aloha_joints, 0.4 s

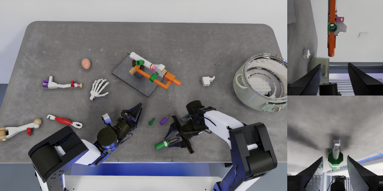R joints 16 102 49 -40 -44 81, 214 -118 21, -26 65 -71, -92 -38 -1, 33. L joints -48 107 25 85 -10 -90, 317 4 145, 79 -61 2, 1 4 100, 38. Camera -1 4 928, 43 -2 -90, 0 -100 2
[-0.841, 1.874, 0.445, 1.491, -0.173, -1.571, 0.44, 0.274, 1.774, 0.854, -0.703, -0.767, 1.415, 0.38]

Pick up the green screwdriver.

[-0.841, 1.874, 0.445, 1.491, -0.173, -1.571, 0.44, 0.296, 1.786, 0.834, -0.654, -0.776, 1.438, 0.00]
